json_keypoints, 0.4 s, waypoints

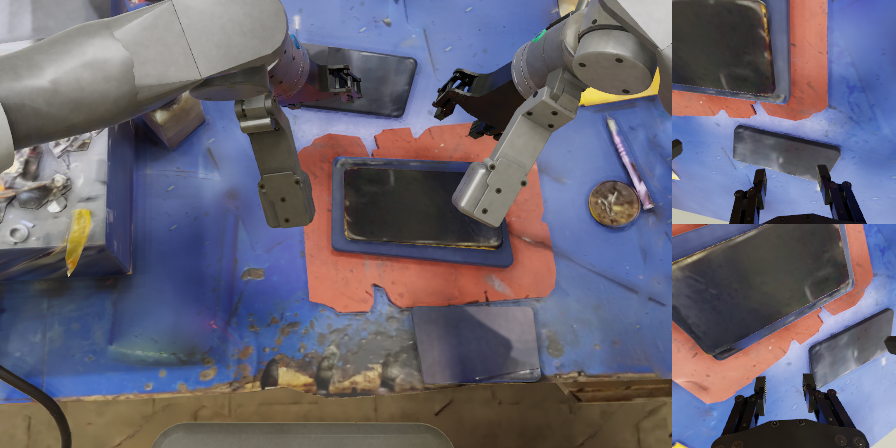R 482 -161 66, 12 31 -94, 34 88 33, 35. L 503 -19 72, 24 -27 -93, -1 96 -28, 49. Camera 143 -7 875, 27 -3 -96, -1 -100 3
{"right": {"points": [467.5, -197.9, 179.6, 472.6, -184.6, 57.4, 491.0, -136.6, 75.6]}, "left": {"points": [474.4, 13.8, 183.6, 502.5, 13.9, 62.0, 503.0, -52.0, 81.4]}}

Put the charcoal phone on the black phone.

{"right": {"points": [504.2, -174.8, 171.1, 512.3, -156.5, 49.7, 534.0, -111.2, 70.1]}, "left": {"points": [508.4, 31.8, 170.3, 550.3, 30.5, 52.6, 544.3, -36.4, 71.9]}}
